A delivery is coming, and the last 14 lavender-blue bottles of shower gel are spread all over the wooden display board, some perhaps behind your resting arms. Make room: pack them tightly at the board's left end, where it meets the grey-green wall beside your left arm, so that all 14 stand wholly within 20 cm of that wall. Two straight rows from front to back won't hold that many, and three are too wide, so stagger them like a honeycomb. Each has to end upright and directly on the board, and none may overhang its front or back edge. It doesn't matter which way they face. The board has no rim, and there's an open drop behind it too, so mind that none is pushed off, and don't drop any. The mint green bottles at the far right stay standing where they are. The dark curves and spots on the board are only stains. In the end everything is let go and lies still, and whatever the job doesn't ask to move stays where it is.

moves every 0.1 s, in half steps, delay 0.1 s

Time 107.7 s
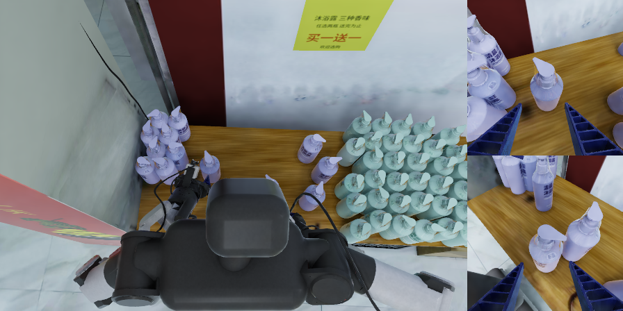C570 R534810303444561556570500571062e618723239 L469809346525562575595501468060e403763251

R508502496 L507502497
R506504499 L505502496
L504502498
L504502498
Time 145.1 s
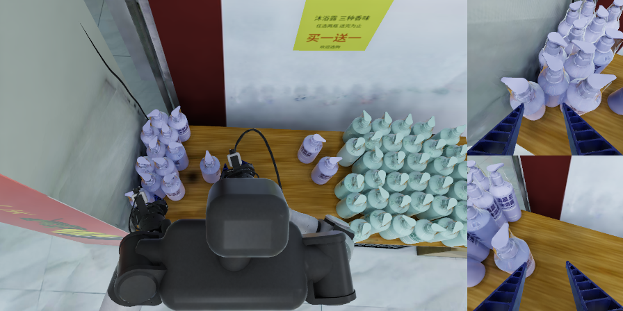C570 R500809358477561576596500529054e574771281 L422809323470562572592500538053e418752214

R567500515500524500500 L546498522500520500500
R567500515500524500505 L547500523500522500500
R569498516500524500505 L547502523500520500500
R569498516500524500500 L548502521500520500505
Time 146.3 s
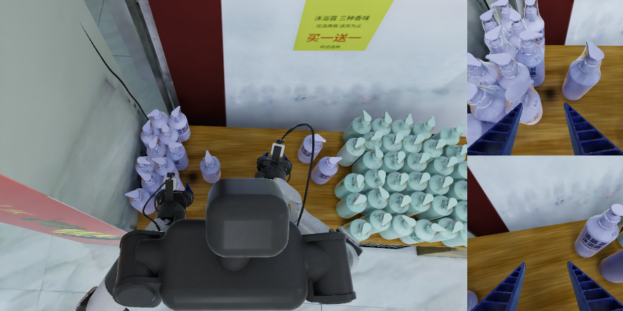C570 R543809367518561577597500477058e578771273 L451809337503562578600500496058e409760232

R571502513500524500500 L546500522502520501500
R571502513500524500505 L547502520500520500505
R569502513500524500505 L544500521500520500505
R542500510500514500500 L527500514500512500500
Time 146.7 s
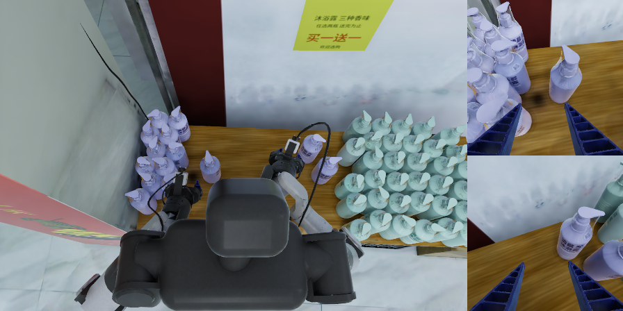C570 R557810369531561572592500460062e579771274 L460809341514562577598500482062e407762239

R535498509500512500500 L524500511500510500500
R540500508500514500500 L528502509500512500500
R542500510501514498500 L525500513502512501500
R524500507500510500500 L517502507500508500500
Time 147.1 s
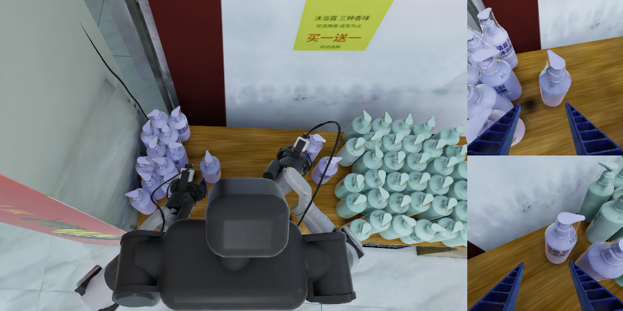C570 R565810371538561569588500452062e579770274 L465809343520562576597500475062e405763244

R520498506500508500500 L514502505500506500500
R520498506500508500500 L514502505500508500500
R520498506500508500500 L514500505500506500500
R515498506 L509500504500504500500e505504503
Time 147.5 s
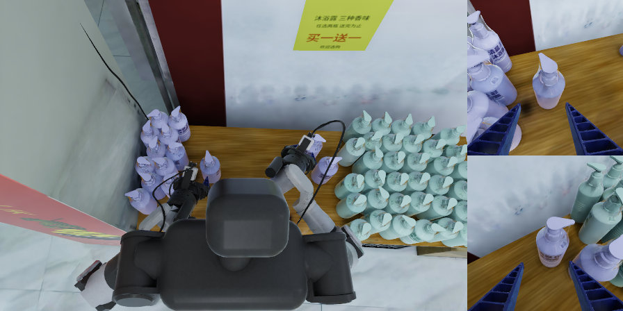C570 R569810372542561567585500447062e579770275 L468809345523562575596500471062e405763247

R512500504500504500500e492504497 L508502503
R512500504e489504498 L505500506500504500500
R511502502500504500500 L507500505
R515500503500506500500 L507500505
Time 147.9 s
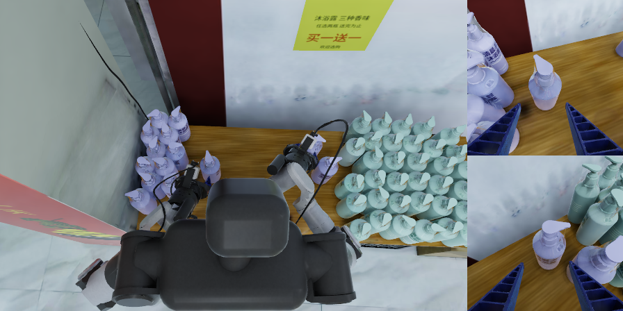C570 R571810372543561566584500445062e578771275 L469810345525562574595499468062e405764248

R509498504 L506500502502502501500
R503498502
hold
hold
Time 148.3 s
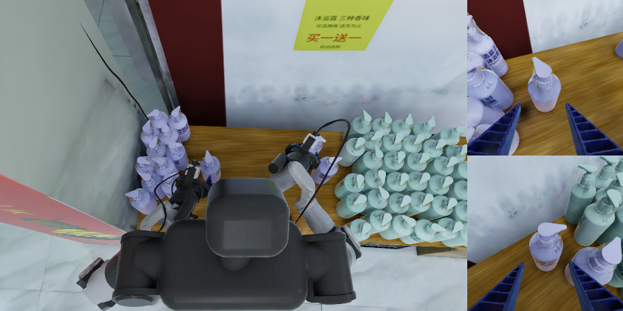C570 R572810372544561565583500444062e578771276 L470809346526561575595500468062e406765249

hold
R510514517 L506516519
R523530530 L511532537
R532536539 L515538545
R532538542 L517540546
R529536542 L517538546
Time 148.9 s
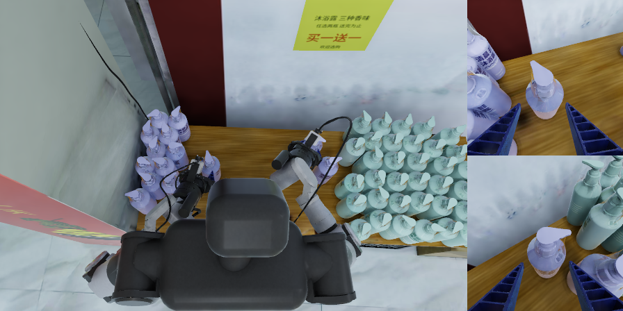C570 R576817378544562565583500444062e578770278 L472816353526561575595500467062e409767255

R529536542 L516538547
R525530534 L513532538
R522524528 L511526530
R511512515500500500460 L507514515498500499460
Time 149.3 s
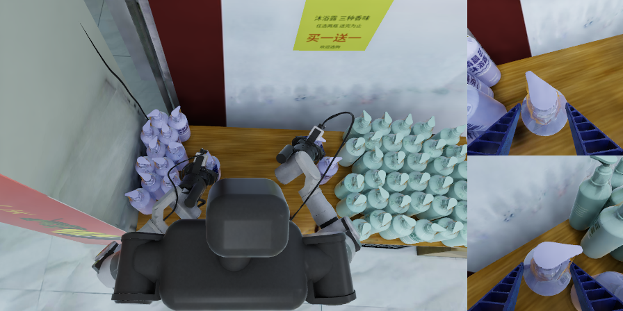C570 R582824387544562565583500444062e578769283 L475823362526561575595500467062e414770262

R505502506500500500460 L504504505498500499460
R501498503500500500460 L502500501500500500460
R501498503500500500467 L500500500500500500467
R501498503502500501467 L500500500500500500467
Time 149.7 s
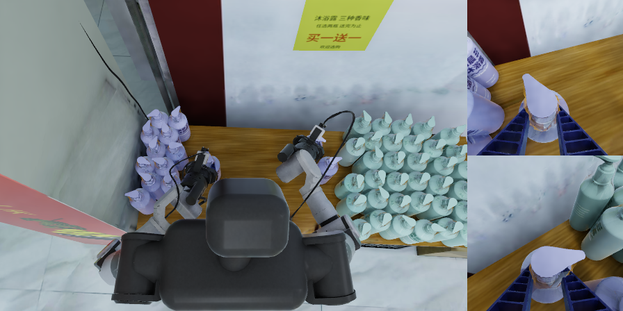C570 R583825387544562565583500444034e578768284 L476824363526562574595500467033e414770263

R501498503503500499467 L500500500500500500467
R494484501 L498494499
R488472499500498500490 L497486498
R464468499502488501490 L492476490
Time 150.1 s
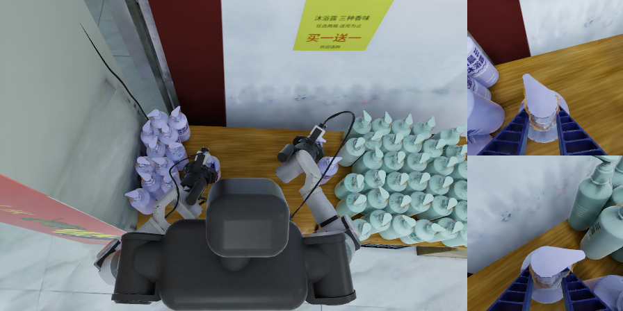C570 R582824386544562564583499444034e578769284 L476824362526562574595500467033e414770263

R445468499503480499490 L491466484503498499490
R435482492503478499490 L489468480504496498490
R434488491503478499490 L487476474504494498490
R434490491503478499490 L483484469503492499490
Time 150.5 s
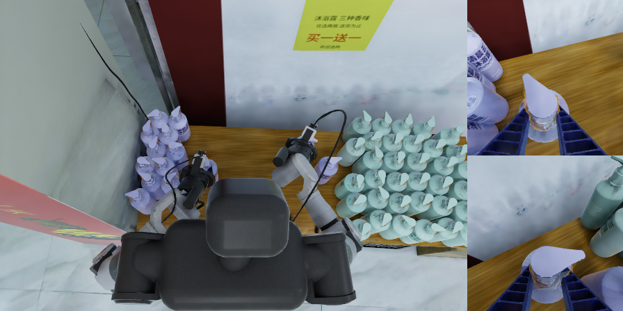C570 R569821384534563570590499457034e579769281 L472821356523563574595500470033e412769257

R434488493504478501490 L484486470504494498490
R432488492504476501490 L484486470504494498490
R432488492503476499490e493508483 L484486470504494498490
R432490492503476499490e489508485 L484484470504494498490
